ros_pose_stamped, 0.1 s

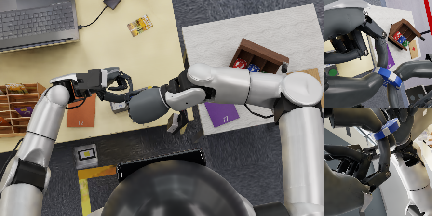R 348 12 302, 65 51 -56, -60 80 3, 6, tips 49 120 92, 41 130 117, 16 103 60, 2 115 66, -20 114 63. L 361 24 296, -79 -59 -20, -60 80 2, 6, tips 58 -130 93, 44 -139 106, 21 -111 51, 1 -118 56, -19 -119 55. Camera 153 -28 1260, 16 -3 -99, -19 -98 0
right_pose: {position: {x: 0.3478, y: 0.0118, z: 0.3025}, orientation: {x: -0.275, y: 0.840, z: 0.163, w: 0.438}}
right_gripper: {position: 0.0062}
right_thumb: {thumb_x: 0.0486, thumb_y: 0.1202, thumb_z: 0.0920}
right_index: {index_x: 0.0411, index_y: 0.1301, index_z: 0.1168}
right_middle: {middle_x: 0.0158, middle_y: 0.1035, middle_z: 0.0602}
right_ring: {ring_x: 0.0016, ring_y: 0.1152, ring_z: 0.0659}
right_little: {little_x: -0.0199, little_y: 0.1140, little_z: 0.0632}
left_pose: {position: {x: 0.3608, y: 0.0239, z: 0.2963}, orientation: {x: 0.249, y: -0.732, z: 0.195, w: 0.604}}
left_gripper: {position: 0.0057}
left_thumb: {thumb_x: 0.0579, thumb_y: -0.1298, thumb_z: 0.0932}
left_index: {index_x: 0.0445, index_y: -0.1391, index_z: 0.1064}
left_middle: {middle_x: 0.0208, middle_y: -0.1106, middle_z: 0.0506}
left_ring: {ring_x: 0.0013, ring_y: -0.1184, ring_z: 0.0564}
left_little: {little_x: -0.0194, little_y: -0.1192, little_z: 0.0545}

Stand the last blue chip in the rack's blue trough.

right_pose: {position: {x: 0.3481, y: 0.0125, z: 0.3032}, orientation: {x: -0.273, y: 0.841, z: 0.166, w: 0.437}}
right_gripper: {position: 0.0000}
right_index: {index_x: 0.0410, index_y: 0.1294, index_z: 0.1164}
right_ring: {ring_x: 0.0016, ring_y: 0.1153, ring_z: 0.0658}
left_pose: {position: {x: 0.3610, y: 0.0241, z: 0.2962}, orientation: {x: 0.249, y: -0.732, z: 0.195, w: 0.604}}
left_gripper: {position: 0.0260}
left_thumb: {thumb_x: 0.0577, thumb_y: -0.1281, thumb_z: 0.0952}
left_index: {index_x: 0.0445, index_y: -0.1397, index_z: 0.1067}
